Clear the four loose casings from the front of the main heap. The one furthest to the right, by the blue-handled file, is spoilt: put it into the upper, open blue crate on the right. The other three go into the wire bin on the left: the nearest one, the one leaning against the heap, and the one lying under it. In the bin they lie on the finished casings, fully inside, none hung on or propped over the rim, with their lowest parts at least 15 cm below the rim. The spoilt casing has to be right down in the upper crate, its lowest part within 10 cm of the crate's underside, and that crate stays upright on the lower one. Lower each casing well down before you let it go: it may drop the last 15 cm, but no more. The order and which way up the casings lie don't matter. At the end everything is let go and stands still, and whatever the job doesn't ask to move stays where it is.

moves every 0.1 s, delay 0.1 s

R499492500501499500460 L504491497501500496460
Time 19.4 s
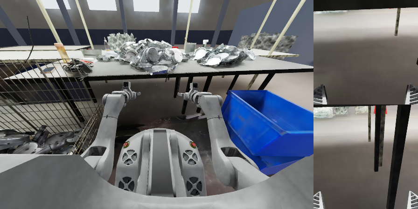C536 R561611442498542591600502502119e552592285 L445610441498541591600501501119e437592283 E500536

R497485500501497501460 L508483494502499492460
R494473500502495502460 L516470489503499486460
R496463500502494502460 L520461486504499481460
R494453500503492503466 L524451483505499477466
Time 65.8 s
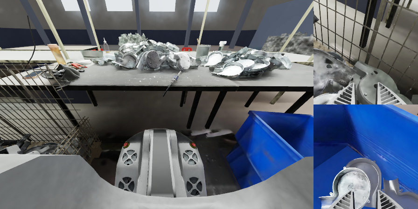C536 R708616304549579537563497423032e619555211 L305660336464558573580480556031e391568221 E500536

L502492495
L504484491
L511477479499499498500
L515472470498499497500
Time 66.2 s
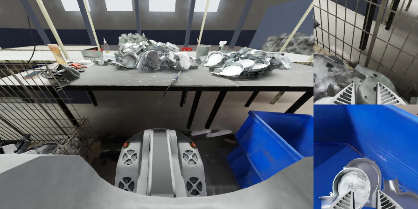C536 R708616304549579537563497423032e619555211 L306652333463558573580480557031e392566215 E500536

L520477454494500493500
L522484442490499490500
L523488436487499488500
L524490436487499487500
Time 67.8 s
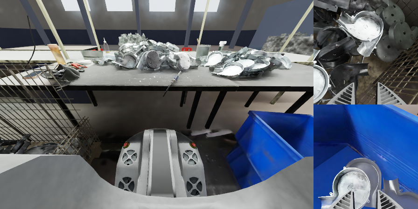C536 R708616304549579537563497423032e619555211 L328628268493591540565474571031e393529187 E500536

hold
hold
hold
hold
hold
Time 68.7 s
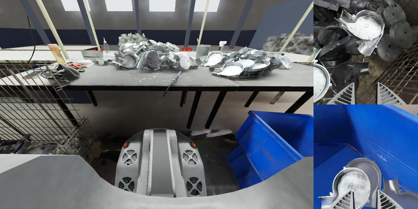C536 R708616304549579537563497423032e619555211 L328628267493592540565474572031e393528187 E500536

hold
hold
hold
hold
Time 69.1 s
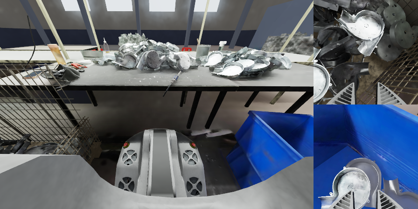C536 R708616304549579537563497423032e619555211 L328628267493592540565474572031e393528187 E500536

hold
hold
hold
hold
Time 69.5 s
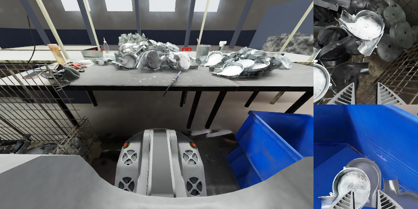C536 R708616304549579537563497423032e619555211 L328628267493592540565474572031e393528187 E500536

done
